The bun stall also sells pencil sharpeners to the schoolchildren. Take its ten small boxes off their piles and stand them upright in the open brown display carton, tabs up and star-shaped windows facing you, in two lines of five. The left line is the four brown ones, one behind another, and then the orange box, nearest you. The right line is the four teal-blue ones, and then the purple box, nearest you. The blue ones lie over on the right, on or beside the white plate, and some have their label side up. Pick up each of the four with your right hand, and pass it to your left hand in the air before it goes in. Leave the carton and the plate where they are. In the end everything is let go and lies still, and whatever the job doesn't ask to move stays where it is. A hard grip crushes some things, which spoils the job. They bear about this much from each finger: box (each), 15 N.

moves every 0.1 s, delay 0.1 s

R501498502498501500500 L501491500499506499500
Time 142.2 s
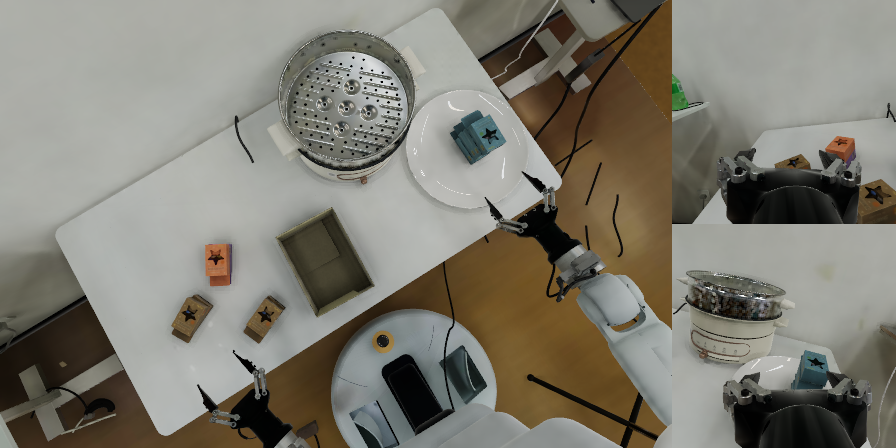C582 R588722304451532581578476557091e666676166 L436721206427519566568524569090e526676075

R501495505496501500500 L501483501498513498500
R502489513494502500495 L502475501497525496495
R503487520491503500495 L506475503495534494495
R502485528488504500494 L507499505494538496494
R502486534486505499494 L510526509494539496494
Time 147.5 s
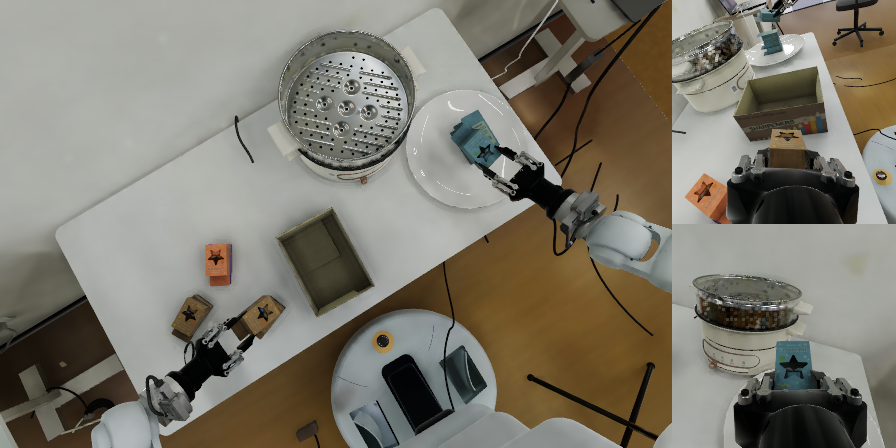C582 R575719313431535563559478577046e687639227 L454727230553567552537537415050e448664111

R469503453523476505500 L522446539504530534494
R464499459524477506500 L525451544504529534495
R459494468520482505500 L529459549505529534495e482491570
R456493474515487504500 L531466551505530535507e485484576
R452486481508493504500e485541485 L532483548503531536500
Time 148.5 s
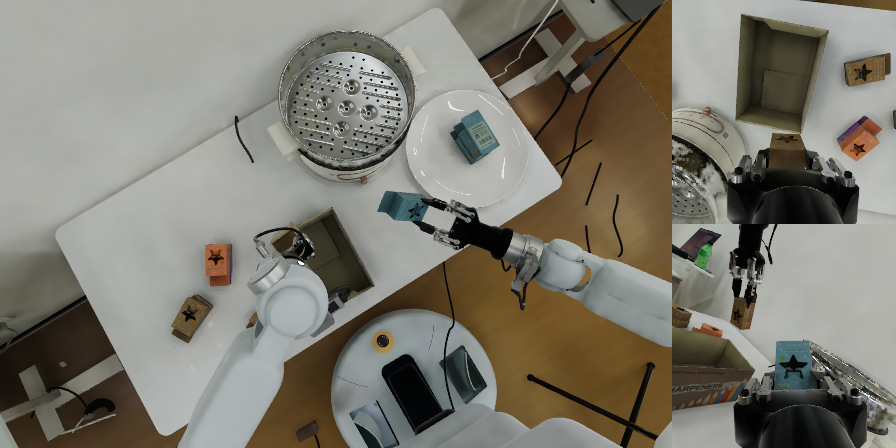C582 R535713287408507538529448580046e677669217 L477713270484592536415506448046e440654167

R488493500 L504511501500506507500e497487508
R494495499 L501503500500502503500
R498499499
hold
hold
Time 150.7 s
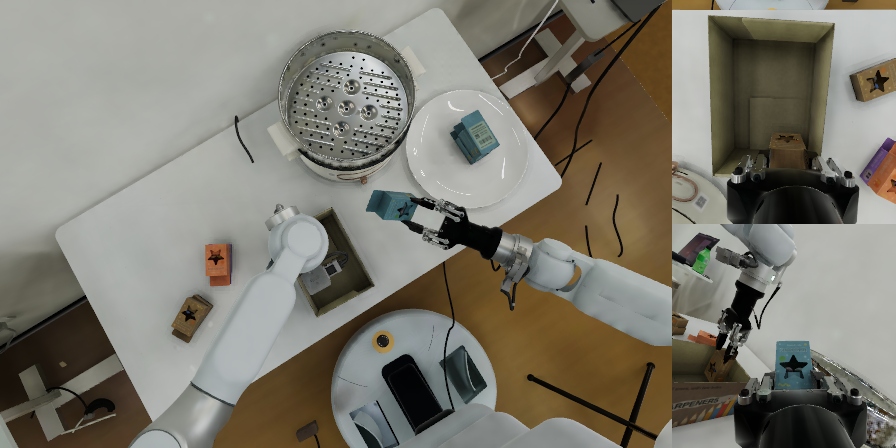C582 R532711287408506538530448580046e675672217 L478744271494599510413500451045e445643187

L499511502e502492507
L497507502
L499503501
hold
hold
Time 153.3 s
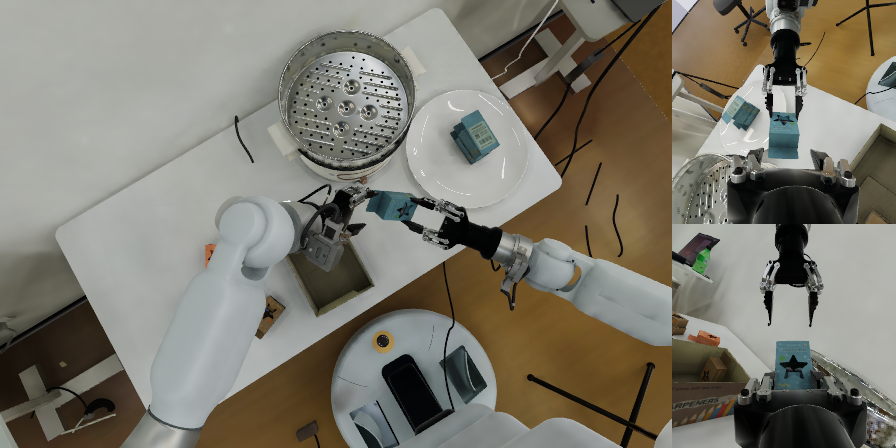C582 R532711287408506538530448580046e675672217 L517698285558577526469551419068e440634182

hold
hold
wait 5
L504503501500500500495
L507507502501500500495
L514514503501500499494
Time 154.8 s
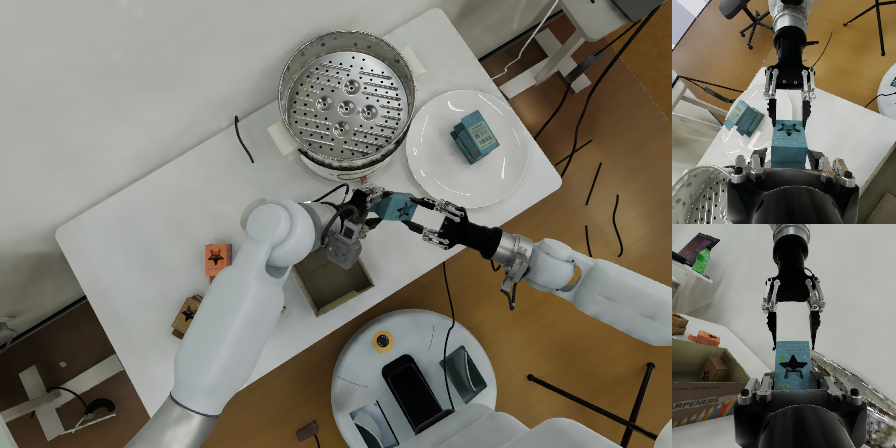C582 R532711287408506538530448580046e675672217 L526705288560575529470554421057e443639185

L503505500500500500494
L501502499499500500494
L500501500499500501494
L500501500500500501494
L501501500500500500494
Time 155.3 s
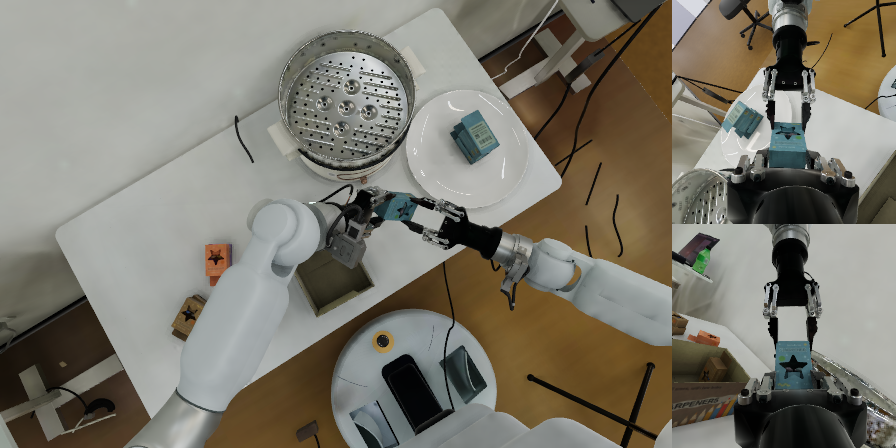C582 R532711287408506538530448580046e675672217 L527707288560575528470554421049e443640185

L501501500500500500494
L500501500500500500495
hold
hold
R500499500500500500526 L500500500500500500507
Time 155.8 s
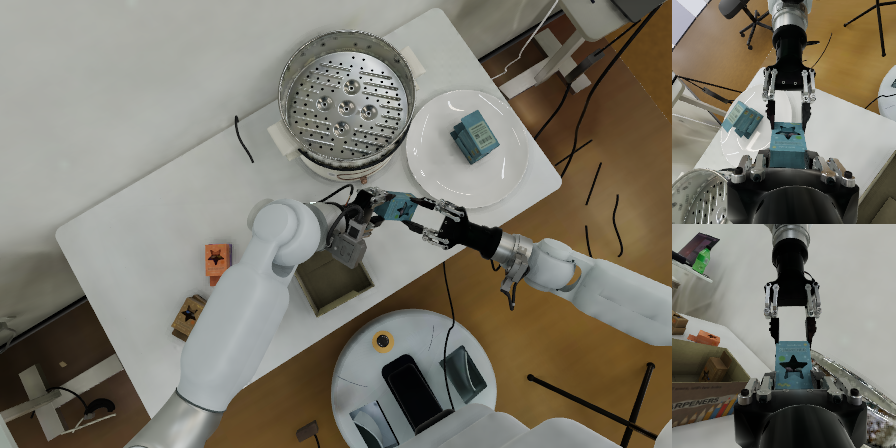C582 R532711287408507538530448580046e675672217 L527707288560575529470554421046e443640185

R500499500500500500526 L500499500
R500500500500500500519
R501501500500500500506
R503501500
R504501499
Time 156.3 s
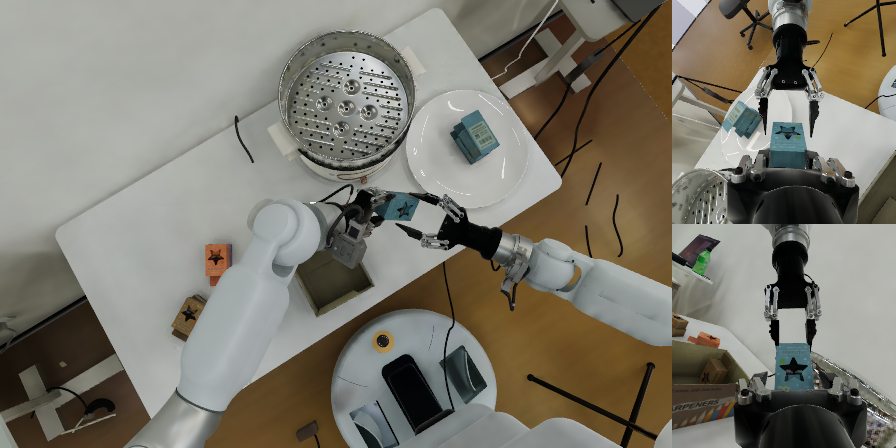C582 R532711287408506538529449581071e676670217 L527707288560575529471554421046e443640185

R517500496
R529498492499501500500 L499499500
R542504498493506498500 L494495500
R548507505489510496500 L489492499
R549511516485514495500 L478486500501501505500
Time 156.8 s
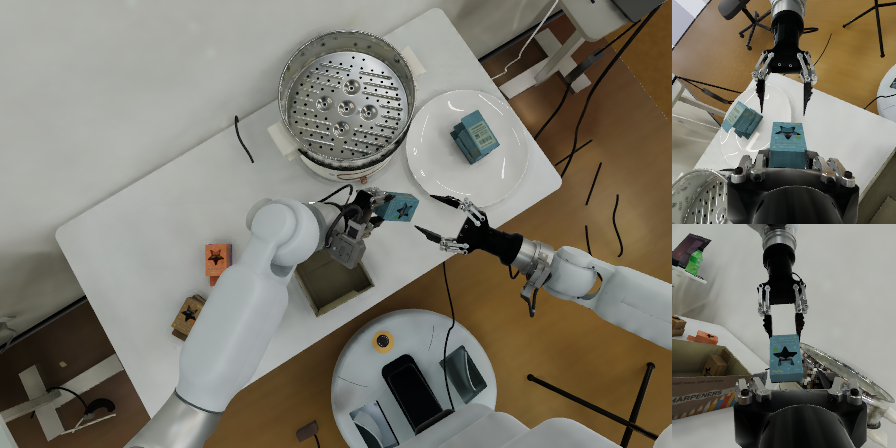C582 R547711287411510545536455582071e682660215 L525705287560575528470554421046e443637185

R548513525481517494500 L471482499502503509500
R545513531480518494500 L463478497504507518500
R542512533481518495500e507481496 L457480494504510525500
R541513535482518495500e504492493 L458488491505512528500
R540513537482519496500 L458499488506513530500e497477497
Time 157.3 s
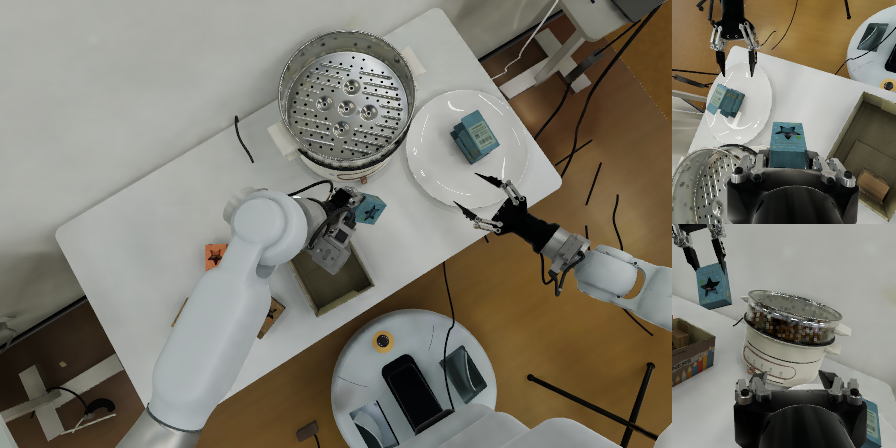C582 R571719304433539563561480577071e688647216 L505697285534590527443543429046e441627184

R537514539482519496500 L465517483505513530500
R534514542482519496500 L473528483504513530500
R528516545483518496500 L484539484503512528500
R523517546484518497500 L494541487503512526500
R512514535489513498500 L500534490502508518500
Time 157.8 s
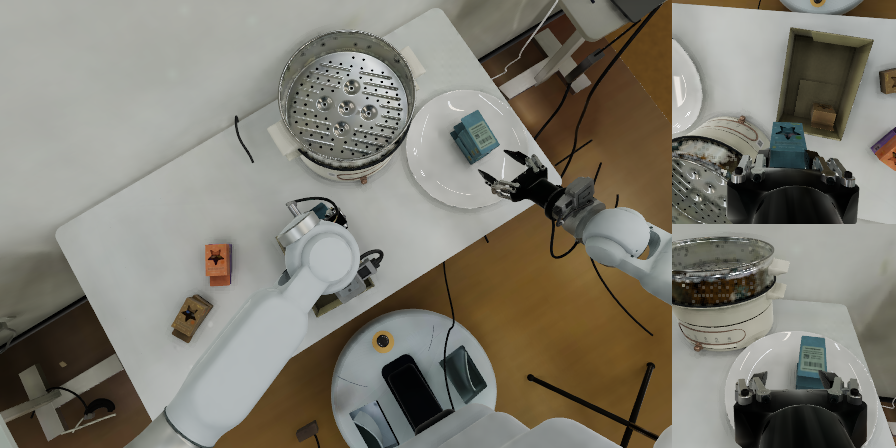C582 R588732322459567562583499556071e686650220 L490710280489594533416509447046e442622187

R504507526494509499500 L503525492500505511500
R500504513497504500500 L500512497500503505500e505494508
R498500506e498497508 L502505497e502492504
Re501493506 L498499500
R502500501
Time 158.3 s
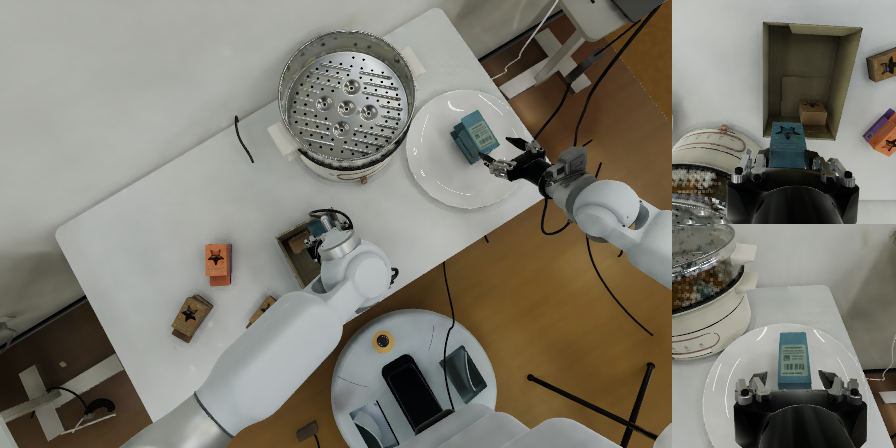C582 R588734328464571561587501550071e682655226 L491716278482592534413501452046e445621191

R502500501
R502500501
hold
hold
hold
hold
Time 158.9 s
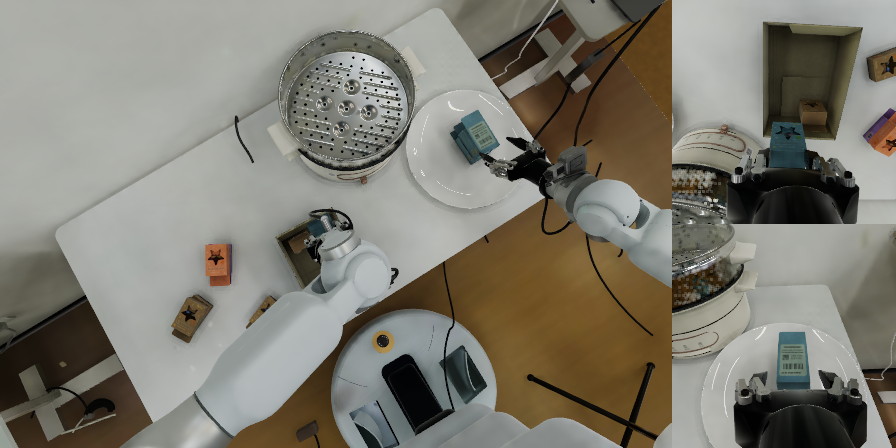C582 R589734328464571561587501549071e682654227 L491717278482592534412501452046e445622191

hold
L500509500
L500517501
L499531501
L499538502
L498544500
L498543501
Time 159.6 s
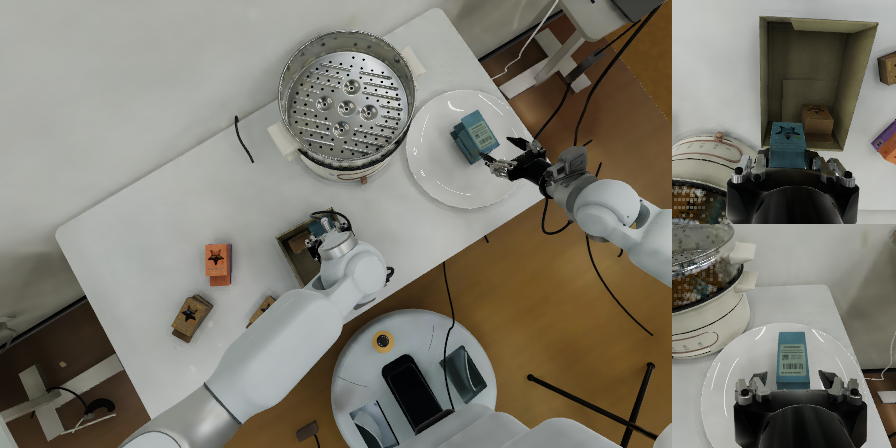C582 R589734328464571561587501549071e682653227 L491731279483592534412501452046e446628193

L498541501
L498538502
L498529502
L497520502
L498512503
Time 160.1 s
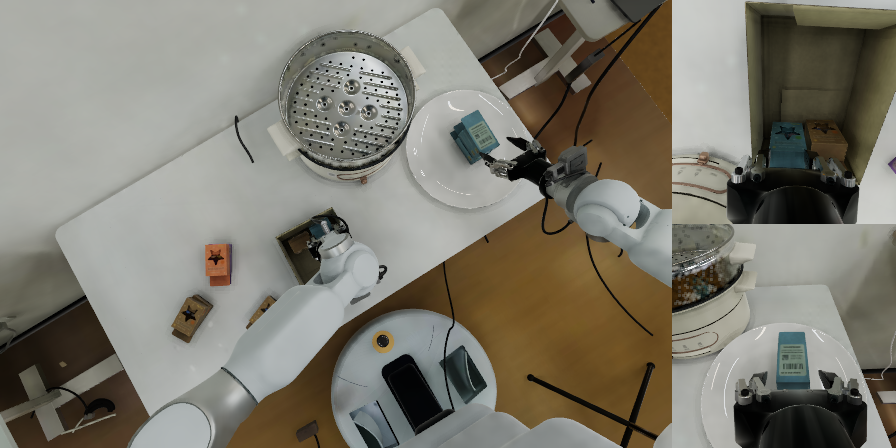C582 R589734328464571561587501549071e682653227 L490747280483592534412501452046e449636195

L499508502
L500504502
L500502501e501507499
Le501506499
hold
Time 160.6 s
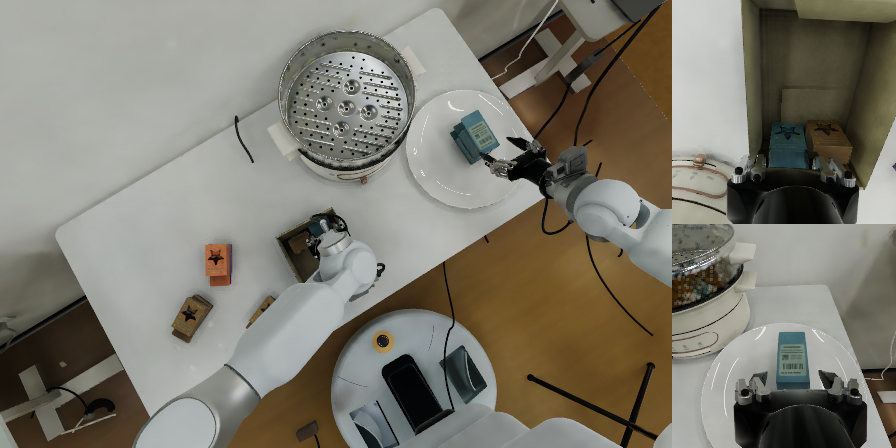C582 R589734328464571561587501549071e682653227 L490749281483592534412501452046e450638195

hold
hold
L500500500500499500514
L500500500500500500508
L501495500
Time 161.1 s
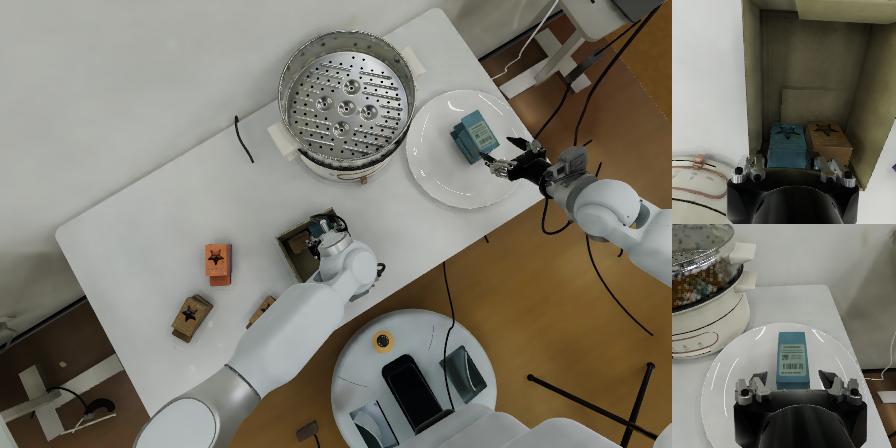C582 R589734328464571561587501549071e682653227 L490749281482592534413501451055e449638195

L501490500
L498473499500498498500
L495460497500496496500
L482458490501488488500
L473465479501482480500
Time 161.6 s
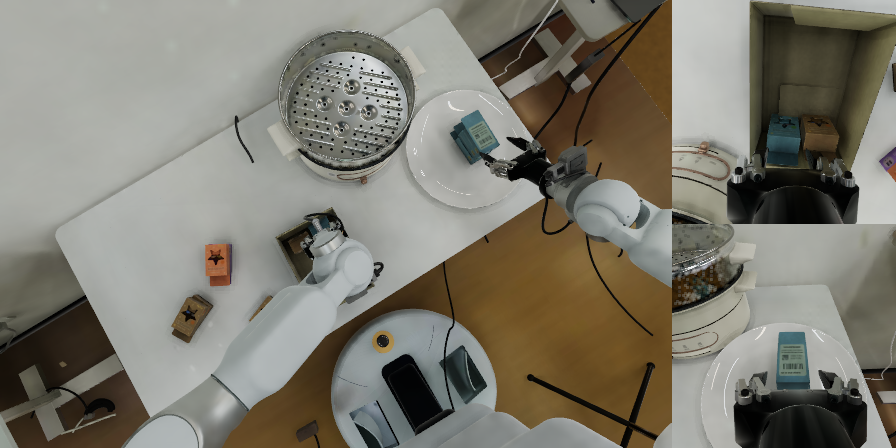C582 R589734328464571561587501549071e682653227 L487736278488594532417508444055e444634186

L457480470501476475514e464505425
L455490467501474472514e471511419
L451500462500472470510
L449502463500472471500
L446506463500472472500
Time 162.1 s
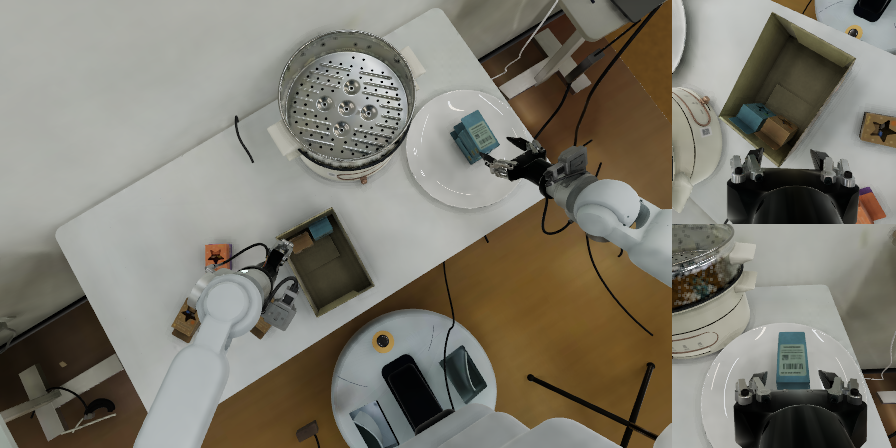C582 R589734328464571561587501549071e682653227 L465731260522591535465540416068e432635152

L446508462500472472500
L445510461499472472500
L444511462499472472500e506510460
L444513462499472472500e507513469
L443516460499472472500
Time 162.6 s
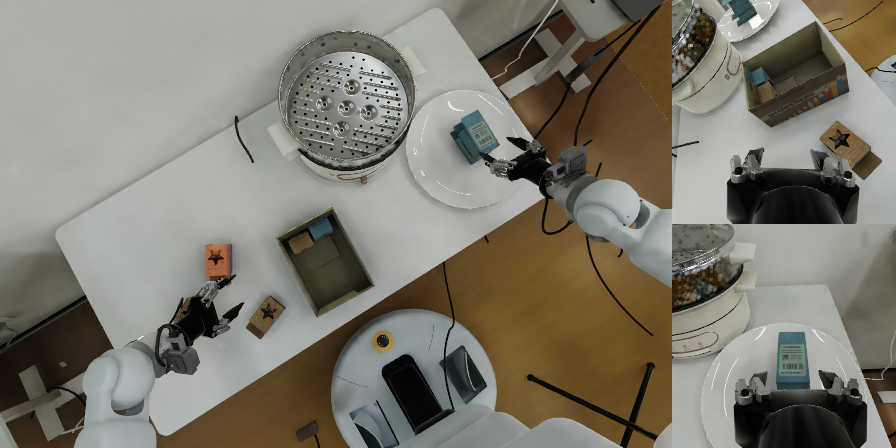C582 R589734328464571561587501549071e682653227 L440734241546572552532542415068e432639128

L443518460498472473500
L442519459497472473500
L445521461498473473500
L447524463498473474500e512539506
L461522472498480481500e512537506
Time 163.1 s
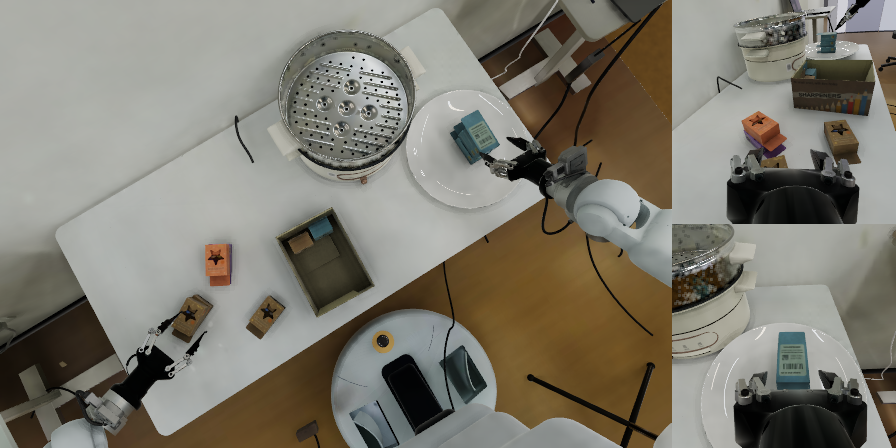C582 R589734328464571561587501549071e682653227 L415741223547547575582509443068e435647125

L472516481499486487500
L486507493500493494500
L495504497
hold
hold
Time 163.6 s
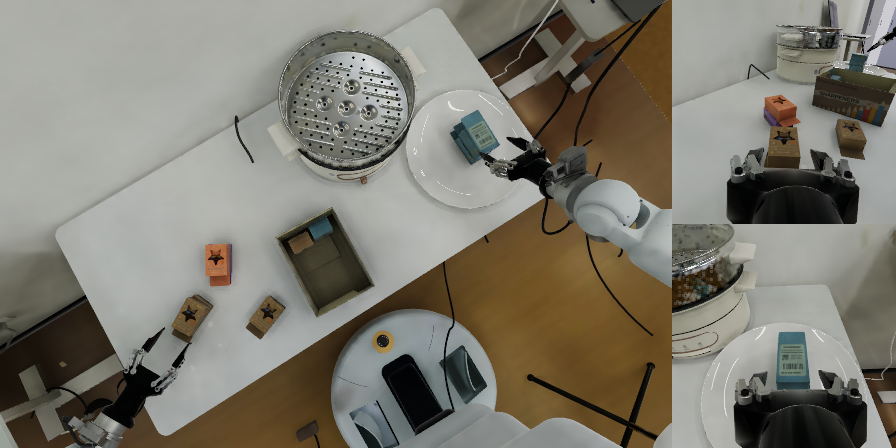C582 R589734328464571561587501549071e682654227 L408745218542543580589499454068e438656127

hold
R499502502 L500502502
R498505503500501499500 L500504504501499500500
R497505502 L501504503
R496505501500500500495e499494510 L501505503501500500495
R497506503500500500495e499492511 L500505504501500500495
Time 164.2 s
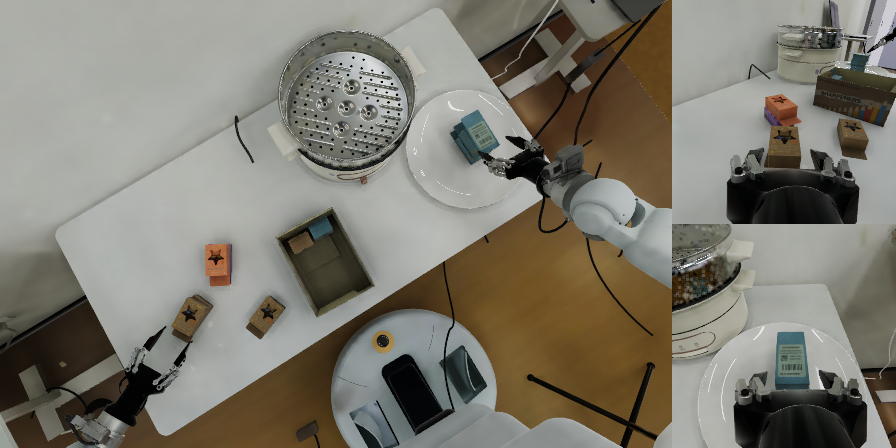C582 R588735330465570562588501548071e681655228 L408746219541542581589500455067e439658128

R499505502500499499494 L501504504501500500494
R498503503500500500494 L501504503501500500494
R497505503500500500494 L502505503500500500495
R497505502500500500494e498498506 L503504503
R497506501500500500495e498497507 L502505503
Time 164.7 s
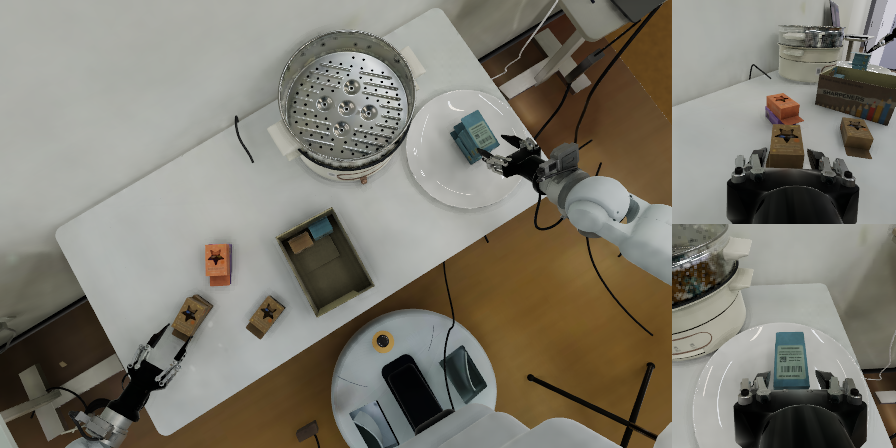C582 R588738331466571562588500548061e680654231 L408748221541541581589501455059e440660130

R498506502 L503506504
R498504502 L503505503e504508501
R497504502 L502505502e504508501
R497506502 L501504505
R496506501 L503505503
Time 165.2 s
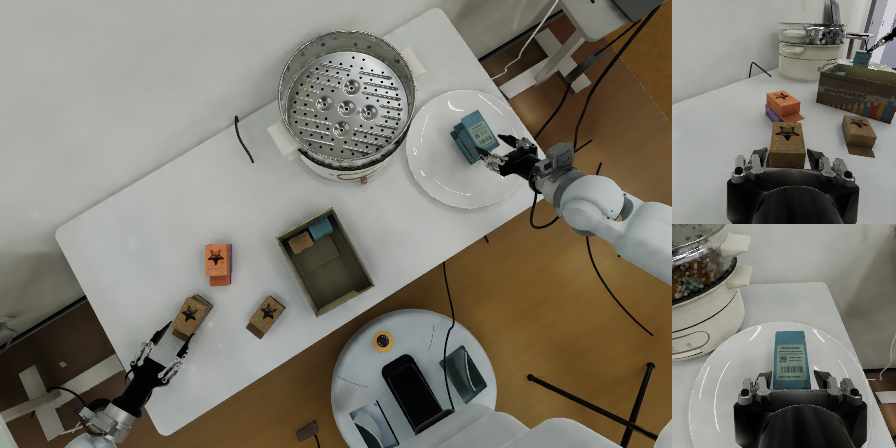C582 R587740333467571562588499548059e679654233 L409751222541541581589501455059e441663131

R496506501500499501495e498500505 L503505503500500500495
R496506502500499501495e497500506 L502506503500500500495
R498505501499499499494 L502505503500500500494
R498502501500500500494 L502502501500500500494
R498501500500500500494 L500500500500500500494
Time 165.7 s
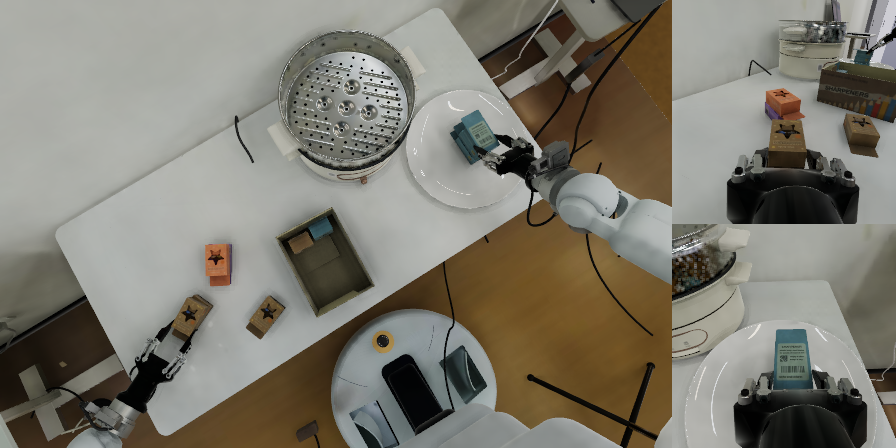C582 R586741334466570562588500548052e678655234 L410753224541541581589501455051e441664133

R499502498499500500495 L501500500500500500494
R499502498 L501500500500500500494
R499502498 L501501500500501500494
R499501498 L500501499500501500495
R499501499500499500507
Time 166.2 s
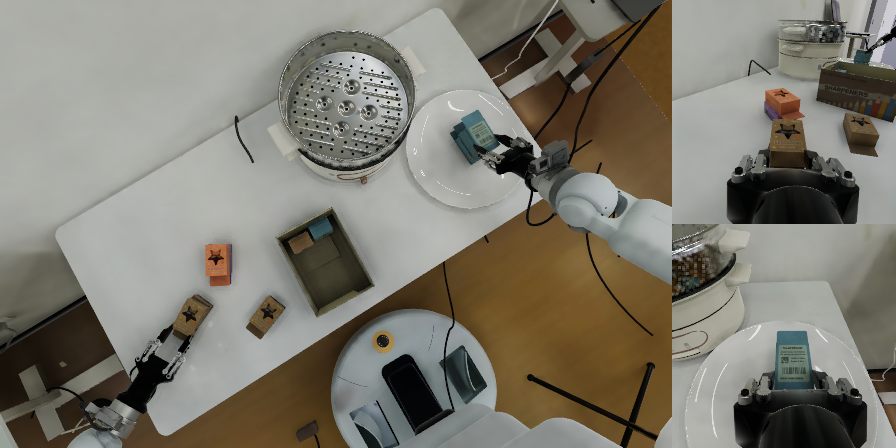C582 R586742334466571562588500548051e678655234 L410753223541541581589500454045e441664133

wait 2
L500500501500500500507
hold
R500494499500498501500 L501494500500501502500
R499488498500497502500 L501488500500503504500
R497477491500490505500 L507471503500511513500
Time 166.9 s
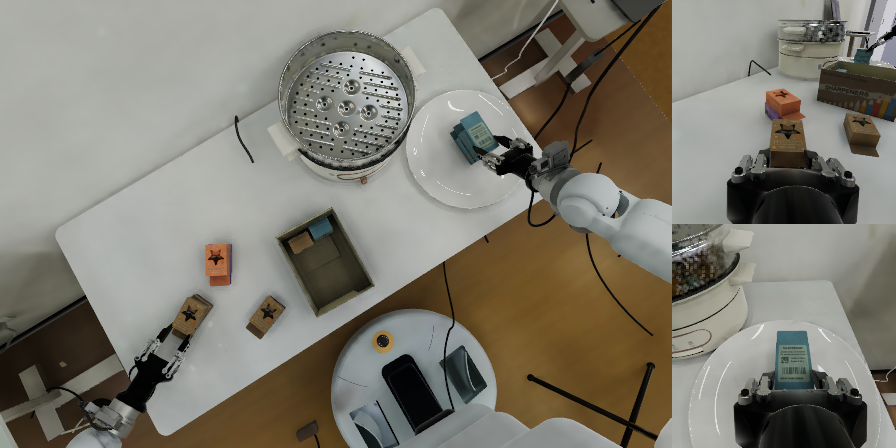C582 R586741333463571560586502551051e679649235 L410751223541543580588503453045e440660130

R494467483501482509500 L513459510500518521500
R495469472501475510500 L526449520501525527500
R493477463501472510500 L537451526501529532500
R500493475500482504500 L529467520502518518500e498482486
R492497468499480506500 L533472521502518518500e500491490
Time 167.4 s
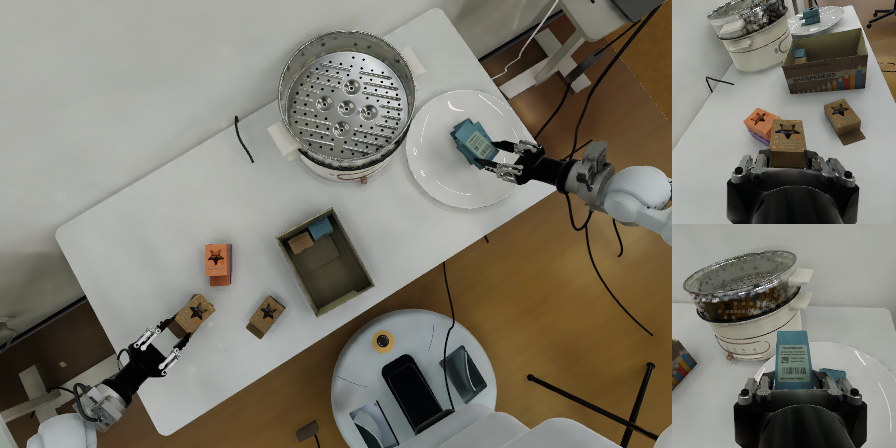C582 R580727320431559541560516578051e683629239 L419731231544562565557536426045e435642121

R480489458500473513500 L541479519498525529500
R477489458501471514500 L554464535502529532500
R471486464501472516500 L556466536502529532500
R464481471501474518500 L556475530501528530500
R461481474501475518500 L558478530501528529500
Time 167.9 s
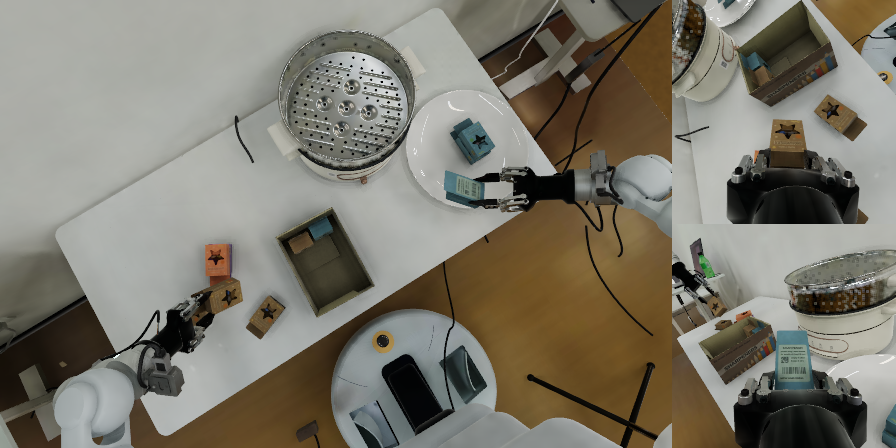C582 R569722295409540495506526596051e680643237 L439722243526586545493548413045e434639124

R458483475501475517500 L557483526500527529500
R456483477501476517500 L557485526500526528500e498516542
R454482480501481514500 L557489525500526528500e501519550
R453483480500485511500 L558491525500525527500
R457483480500490507500 L556496522500525527500
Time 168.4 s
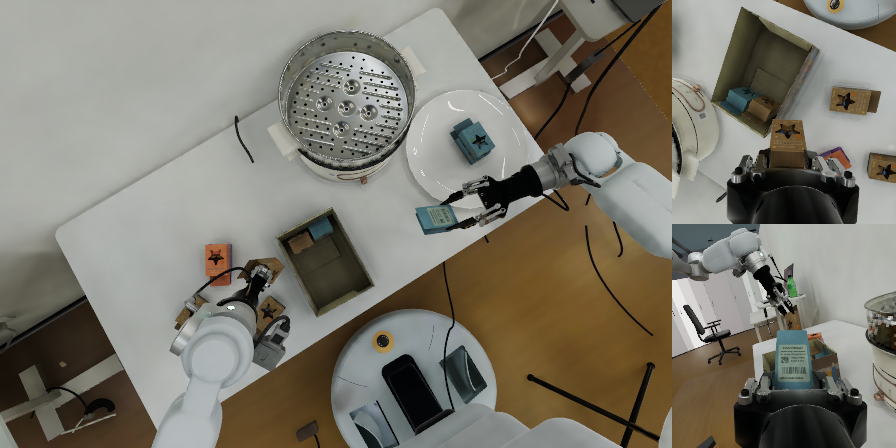C582 R550716280411519458462523590051e665667242 L465716256495592538434526429045e433644145

R459485482501495504500 L554500522500525528500
R471488486501498502500 L542504514499519521500
R480491490e499496506 L531504509499513513500e508489539
R491495496e501494505 L509502503500505507500e502486519
R498497499 L501499502500502503500
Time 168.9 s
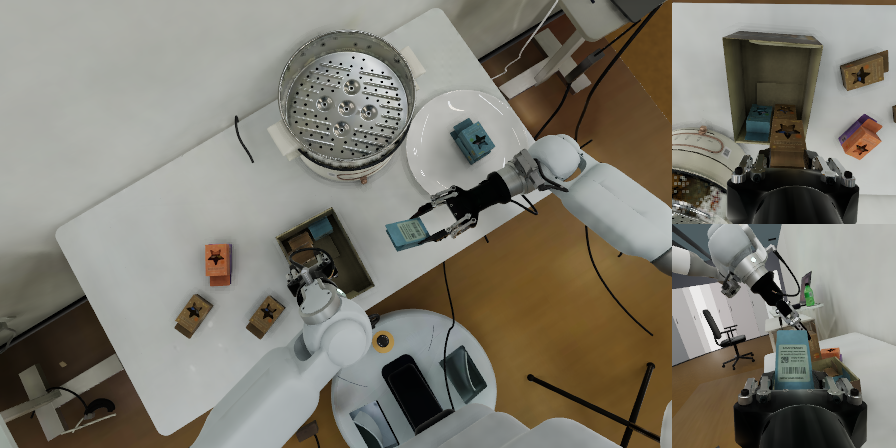C582 R537711274413516454458522588051e660671245 L483717263477588542412500452045e437646167

R500498502 L498500500
R500498502
R500498502
R500498502
R499498501
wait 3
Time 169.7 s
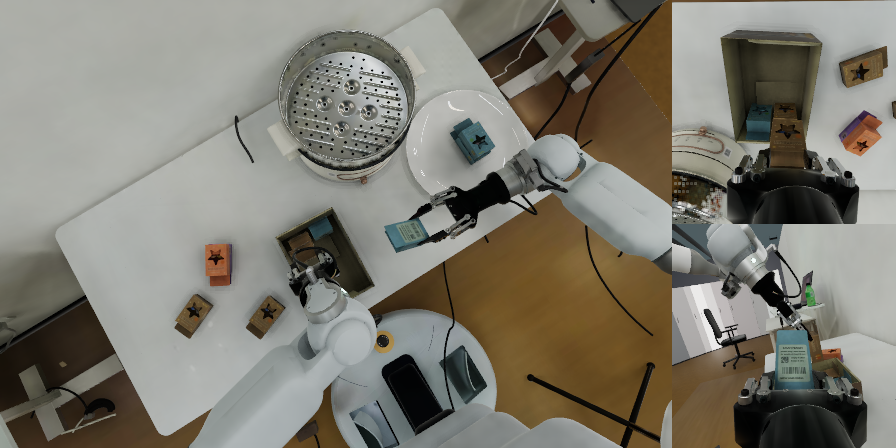C582 R537711274412516454458521588051e660670245 L482717264477588542412500452045e437645169

hold
L501508500
L501517501
L501531501
L500539501e502503503
Re502493505 L499544500e503504504
Re502492506 L497542502
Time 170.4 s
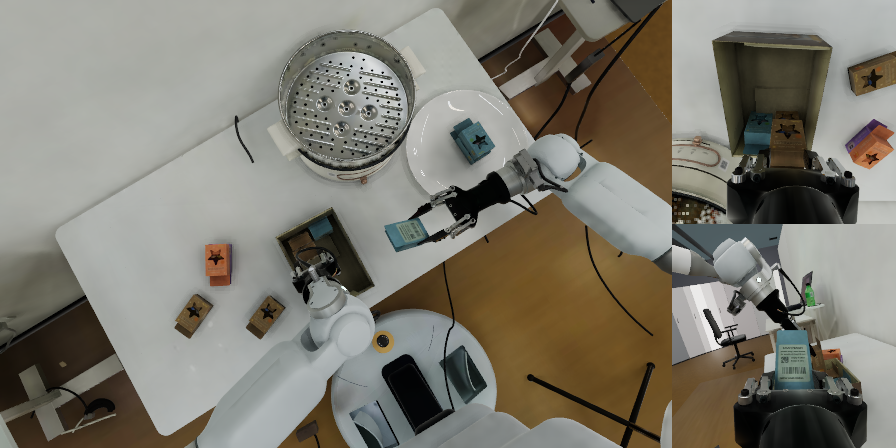C582 R537710275412515455458521588051e660670246 L482731265477588542412500452045e439649170

R502502499 L497541501
L499539500
L498529501
L498520502
L498512503
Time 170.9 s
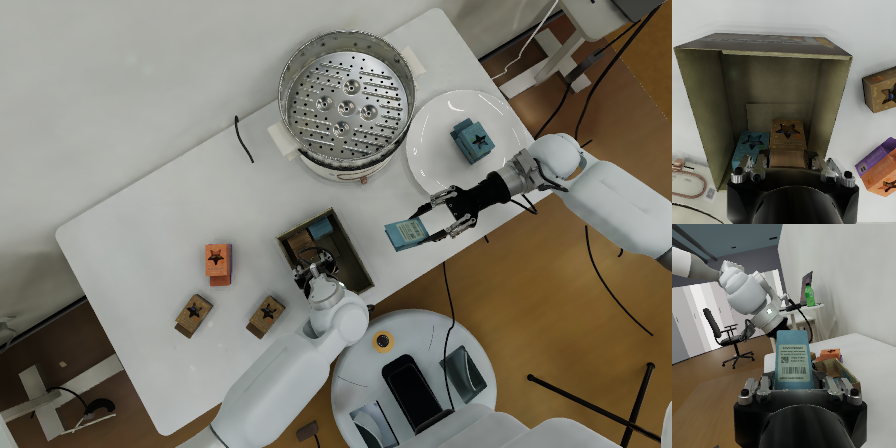C582 R537711274413516454458521588051e660668247 L481747266477588541412499452045e441653171

Re502492506 L499508502
Re501492506 L500504501
L501502501
hold
hold
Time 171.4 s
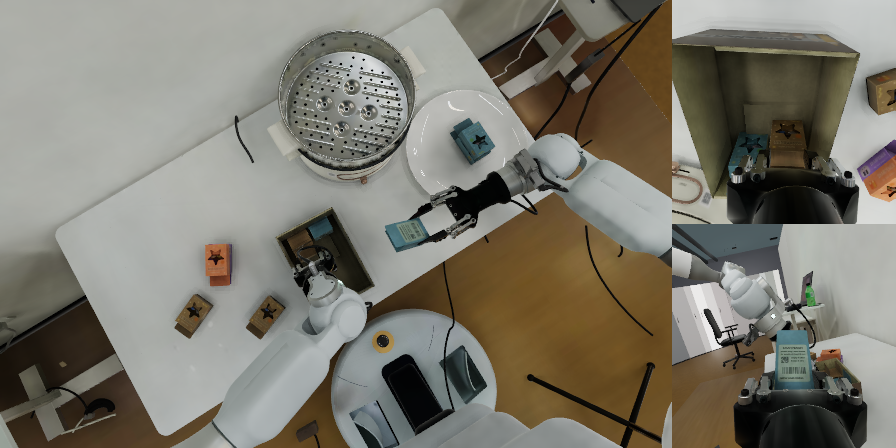C582 R537711274413516454458521588051e661667248 L481748267476588541412499452045e442654172

hold
hold
hold
hold
hold
L500501500500500499514
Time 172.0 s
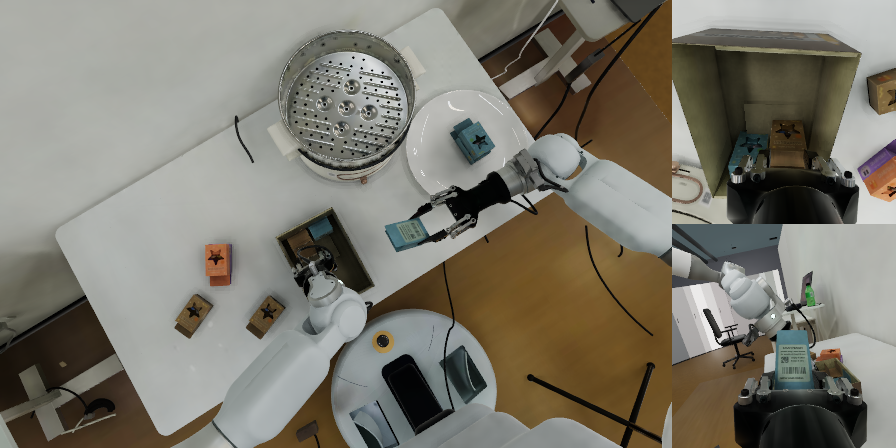C582 R537711274412516454458521588051e661667248 L481748267476588542413499452045e442654172

L500500500500500500510
L498495500500500501506
L498491500
L500474501501501500500
L499459501502503499500
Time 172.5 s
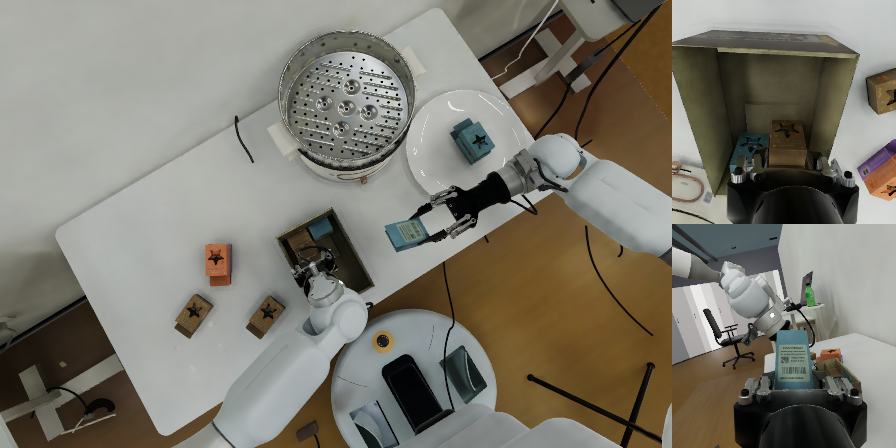C582 R537711274412516454458521588051e661666248 L481746266477588541412499452055e440652168

Re501494505 L501445505508512496500
Re501493505 L502442504512520493500
L503441500516526491514
L506441500518530490514
L510445496517530490510
